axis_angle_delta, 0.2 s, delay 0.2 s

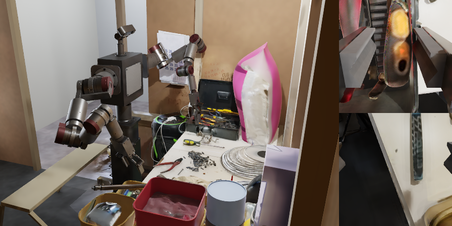R 312 -589 143, 14 39 -91, 94 -34 0, 81. L 391 209 87, 23 -13 -96, -10 -99 11, 34. Camera 902 -1736 881, -32 88 -34, 94 35 0

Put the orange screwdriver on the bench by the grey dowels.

right gripper: 8.3
left position: 0.0 0.0 0.1; rotation: 0.09 0.08 0.99 0.2; gripper: 0.0
